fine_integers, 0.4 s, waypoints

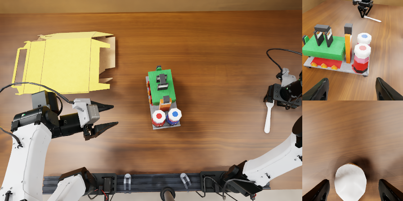R 298 -473 19, 0 3 -100, -28 -96 -2, 56. L 207 145 196, 27 -91 -31, -96 -29 1, 52. Camera 61 29 791, 31 -1 -95, -2 -100 0
29829,-47270,1889,-30839,4484,5,5619,20691,14478,19647,16796,-12434,12130,5183

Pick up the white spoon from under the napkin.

30022,-47219,2181,-30861,4453,-39,5598,20696,14473,19664,16796,-12434,12130,5140
